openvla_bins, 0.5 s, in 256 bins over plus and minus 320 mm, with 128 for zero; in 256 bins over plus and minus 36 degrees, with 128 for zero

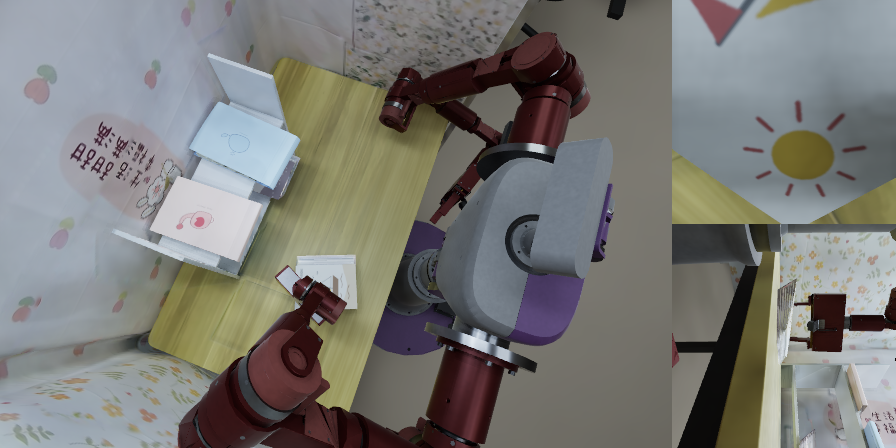R 313 -27 1062, -64 75 -18, 0 -23 -97, 92. L -92 218 998, -8 30 95, 69 70 -16, 92. Camera 1043, 0 -23 -97

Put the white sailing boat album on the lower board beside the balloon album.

128 128 128 128 128 128 255 135 121 130 132 133 130 255
